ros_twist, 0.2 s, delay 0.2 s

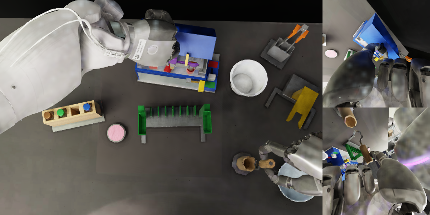R 298 -210 202, -8 56 -82, -97 -24 -6, 15, tips -49 -76 196, -47 -98 196, -29 -70 100, -9 -76 95, 8 -85 85. L 563 25 217, 58 -14 -80, -8 -99 12, 19, tips -44 83 192, -42 109 192, -23 78 97, -4 79 91, 17 85 83. Camera 302 11 866, 16 1 -99, 4 -100 -1

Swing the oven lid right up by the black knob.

right_twist: {linear: {x: 0.000, y: 0.000, z: 0.000}, angular: {x: 0.00, y: 0.00, z: 0.00}}
right_gripper: {position: 0.000}
right_thumb: {thumb_x: 0.000, thumb_y: 0.000, thumb_z: 0.000}
right_index: {index_x: 0.000, index_y: 0.000, index_z: 0.000}
right_middle: {middle_x: 0.000, middle_y: 0.000, middle_z: 0.000}
right_ring: {ring_x: 0.000, ring_y: 0.000, ring_z: 0.000}
right_little: {little_x: 0.000, little_y: 0.000, little_z: 0.000}
left_twist: {linear: {x: 0.057, y: -0.006, z: 0.013}, angular: {x: -0.01, y: -0.06, z: 0.00}}
left_gripper: {position: 0.012}
left_thumb: {thumb_x: 0.000, thumb_y: 0.000, thumb_z: 0.000}
left_index: {index_x: 0.000, index_y: 0.000, index_z: 0.000}
left_middle: {middle_x: 0.000, middle_y: 0.000, middle_z: 0.000}
left_ring: {ring_x: 0.000, ring_y: 0.000, ring_z: 0.000}
left_little: {little_x: 0.000, little_y: 0.000, little_z: 0.000}
